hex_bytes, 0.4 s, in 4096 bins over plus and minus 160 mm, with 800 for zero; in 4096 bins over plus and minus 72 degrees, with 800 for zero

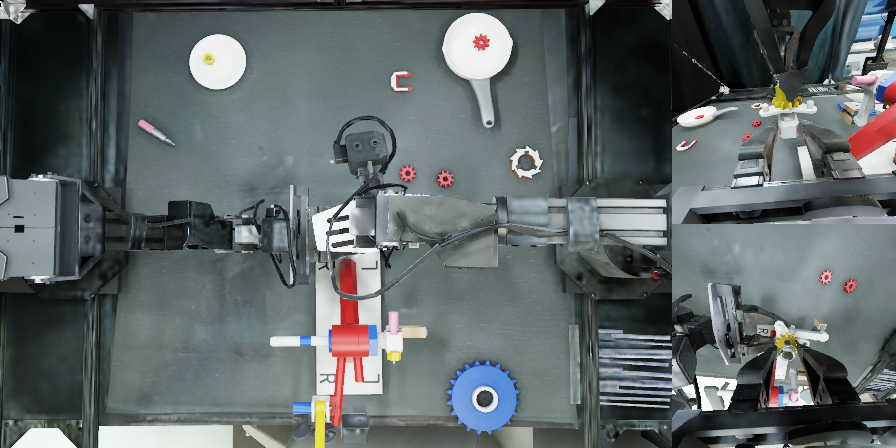R 38 671 28, -4 100 1, 99 4 15, 29. L 32 728 27, 100 0 0, 0 0 -100, 28. Camera 832, -1 100 6, 100 1 0

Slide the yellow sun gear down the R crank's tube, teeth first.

7F97FD8037F77FA7FB48E8028008008007FF800FFF
